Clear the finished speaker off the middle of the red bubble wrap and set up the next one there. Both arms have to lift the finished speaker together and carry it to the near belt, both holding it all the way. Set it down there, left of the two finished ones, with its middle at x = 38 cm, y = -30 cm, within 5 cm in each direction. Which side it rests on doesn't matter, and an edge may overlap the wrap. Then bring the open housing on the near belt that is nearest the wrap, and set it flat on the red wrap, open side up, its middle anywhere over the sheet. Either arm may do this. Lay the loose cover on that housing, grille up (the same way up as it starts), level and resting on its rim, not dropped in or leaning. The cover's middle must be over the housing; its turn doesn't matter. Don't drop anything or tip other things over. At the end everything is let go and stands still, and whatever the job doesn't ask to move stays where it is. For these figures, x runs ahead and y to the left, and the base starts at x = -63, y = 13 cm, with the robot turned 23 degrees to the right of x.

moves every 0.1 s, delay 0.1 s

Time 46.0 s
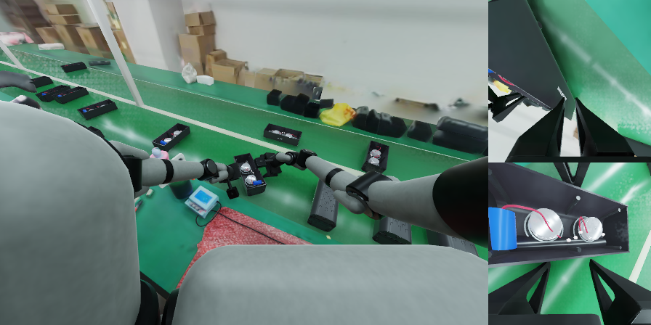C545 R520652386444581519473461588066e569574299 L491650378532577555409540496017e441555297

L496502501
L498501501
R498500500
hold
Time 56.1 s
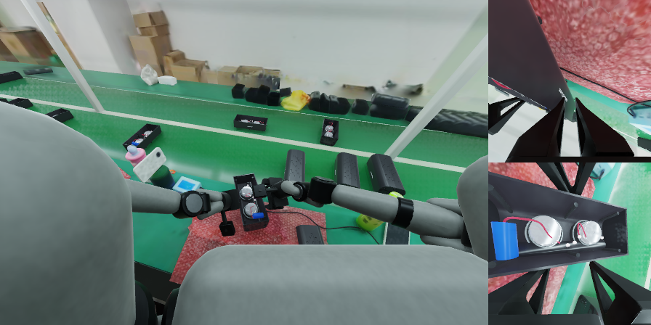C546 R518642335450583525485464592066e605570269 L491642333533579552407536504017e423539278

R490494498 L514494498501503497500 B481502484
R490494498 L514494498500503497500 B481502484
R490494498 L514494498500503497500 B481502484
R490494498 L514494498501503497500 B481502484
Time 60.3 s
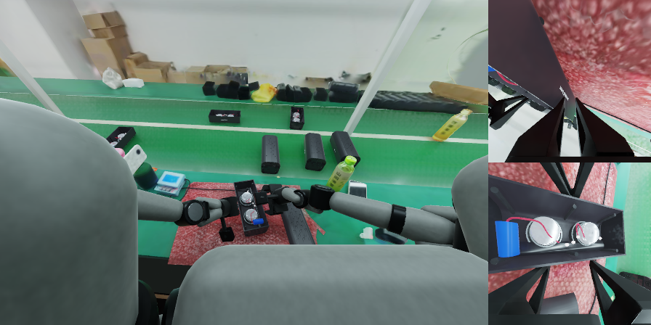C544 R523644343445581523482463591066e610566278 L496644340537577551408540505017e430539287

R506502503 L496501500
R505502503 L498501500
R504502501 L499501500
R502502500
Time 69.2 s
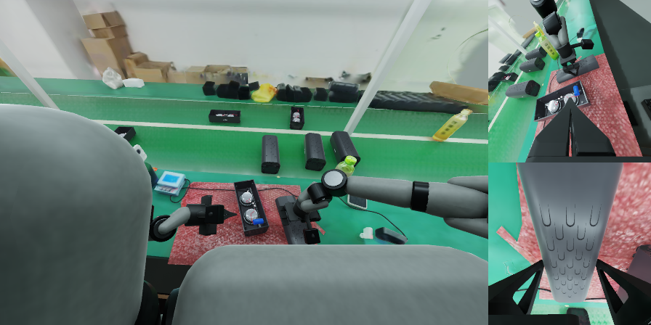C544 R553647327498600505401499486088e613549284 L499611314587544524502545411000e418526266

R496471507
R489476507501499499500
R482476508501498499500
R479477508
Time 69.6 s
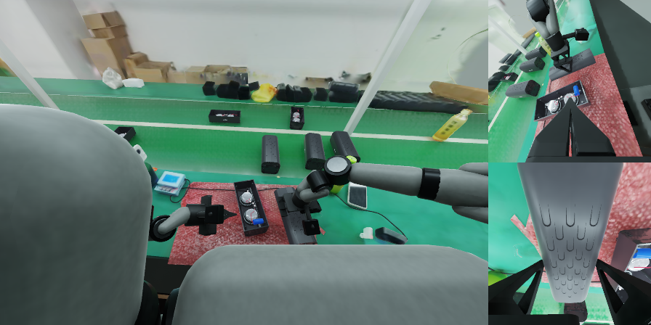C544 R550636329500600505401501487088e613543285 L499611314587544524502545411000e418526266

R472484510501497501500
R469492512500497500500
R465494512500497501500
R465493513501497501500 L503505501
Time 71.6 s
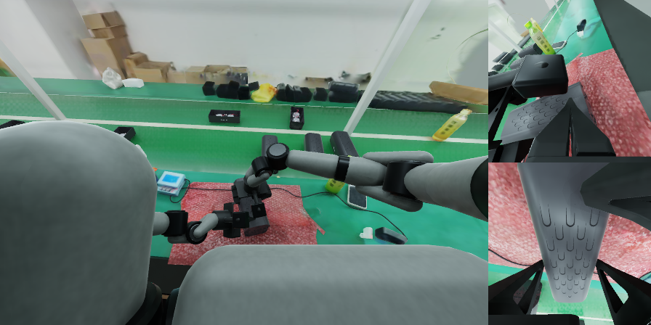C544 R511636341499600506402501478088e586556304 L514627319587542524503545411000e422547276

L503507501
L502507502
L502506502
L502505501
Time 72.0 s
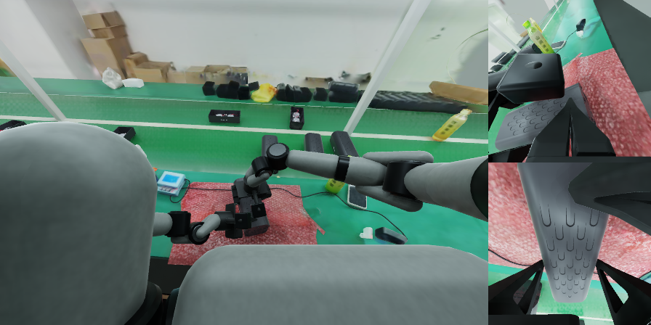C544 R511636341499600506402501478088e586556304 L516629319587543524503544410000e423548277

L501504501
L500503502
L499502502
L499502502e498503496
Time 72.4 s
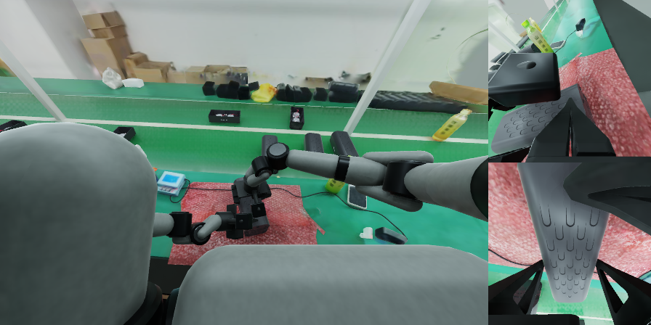C544 R511635341499600506402500478088e586556304 L516629319587543524503544410000e423549277

L499502502
L499502499
hold
hold
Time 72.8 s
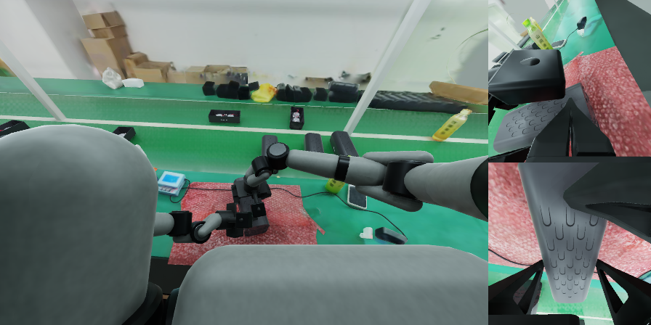C544 R511635341499600506402500478088e586556304 L516630320587543525503545411000e423550276

R500501500500500500514
hold
hold
hold
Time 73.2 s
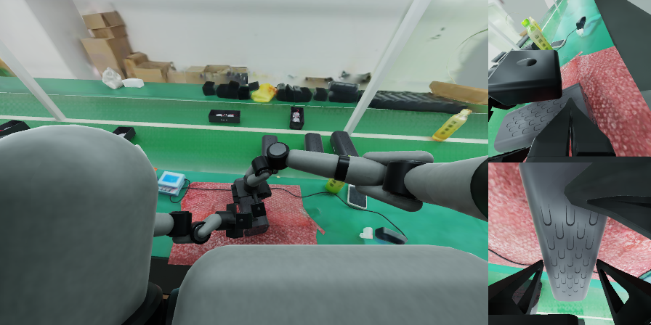C544 R511635342499600506402500478089e586556304 L516630320587543524502545411000e423549276

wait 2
R500495500
R500488500
R502476500
R505466503
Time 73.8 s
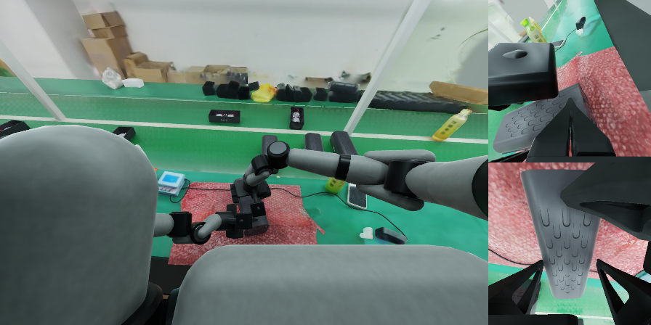C544 R510631340498600505403499477089e587554304 L516630319587543524502545411000e423549276

R505474505
R517481505 L495494499
R528483501 L490488497
R534483502 L487486498
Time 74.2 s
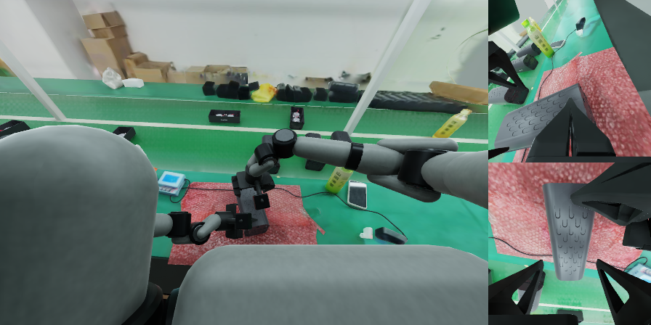C544 R513622341498600506403499477089e591548304 L515629319587543524502545411000e422548275

R526486504 L484484497
R518490502 L483484495
R514494500 L483486496
R511495500 L486489497
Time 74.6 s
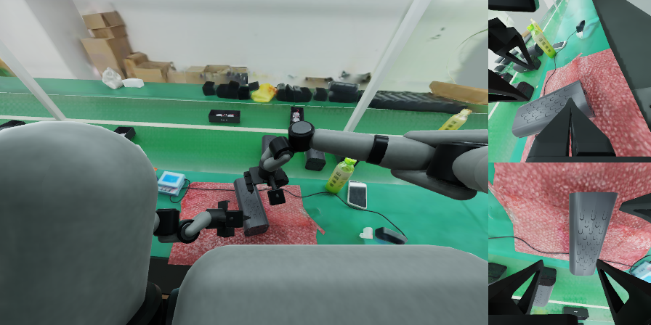C544 R523617342499600506402500478089e597543301 L509623318587544524502546411000e419541272

R509496501 L491491497
R504497500 L493492498
R501498500 L494493498
L495494498
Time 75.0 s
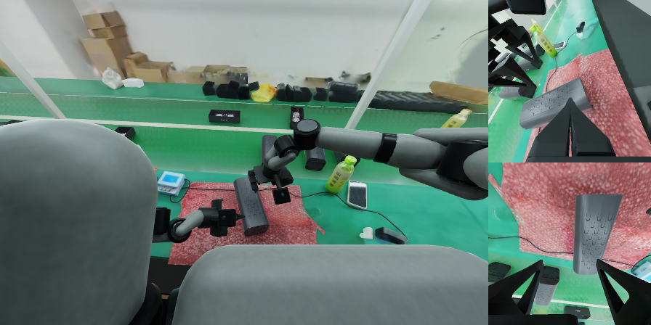C544 R525616342499600506402500478089e599541300 L504619317586544524502546411000e418536270

L496496498
L497495498
L497495499
L496495499
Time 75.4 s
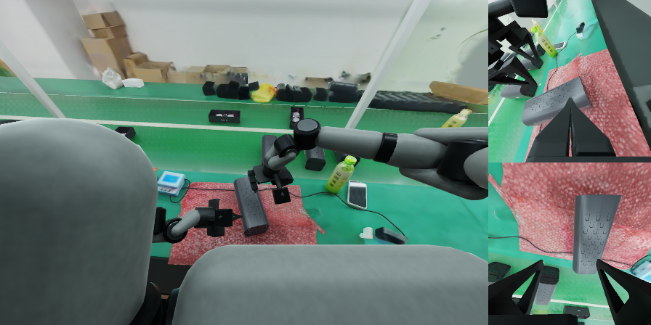C544 R525616342499600506402500478089e599541300 L503618316586544524502546411000e417534269

L497496499
L499497499
L501498499
L501498499
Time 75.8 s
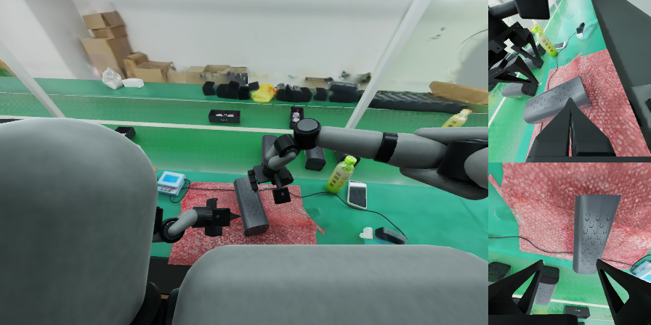C544 R525616342499600506402500478089e599541300 L501617316586544524502546411000e417533268

hold
hold
hold
hold
hold
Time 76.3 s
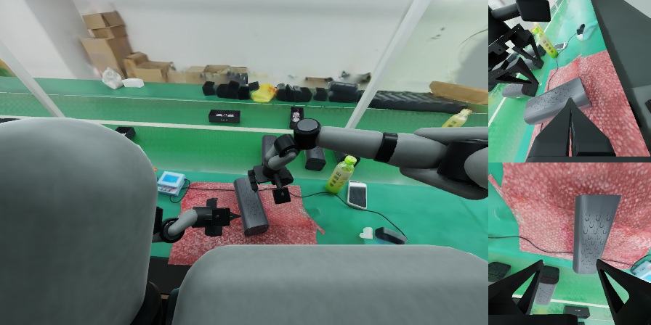C544 R525616342499600506402500478089e599541300 L502617316587544524502546411000e417533268

hold
hold
hold
hold
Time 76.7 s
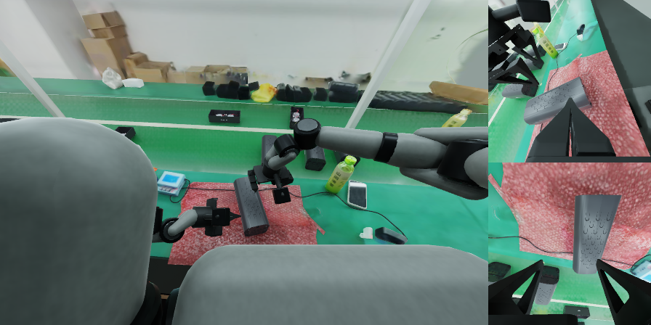C544 R525616342499600506402500478089e599541300 L502617316587543524502546411000e417533268

hold
hold
hold
hold
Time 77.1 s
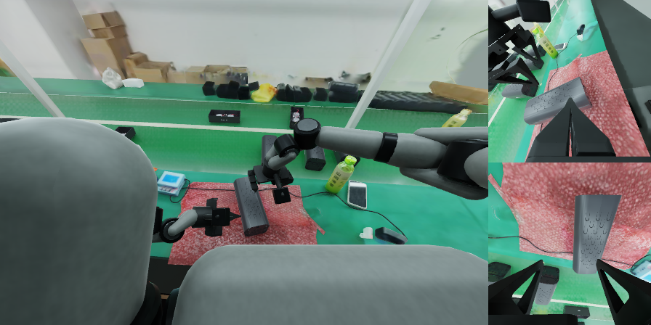C544 R525616342499600506402500478089e599541300 L502617316587543524502546411000e417533268

hold
hold
hold
hold
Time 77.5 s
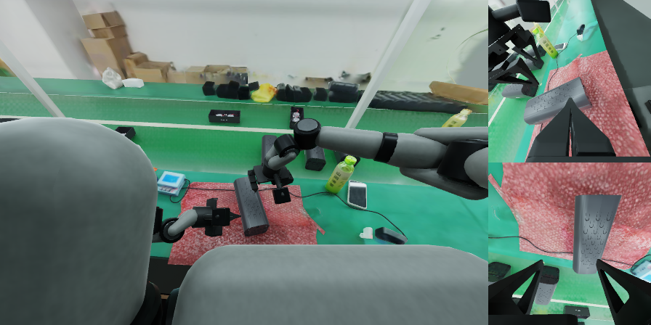C544 R525616342499600506402500478089e599541300 L502617316587543524502546411000e417533268

done
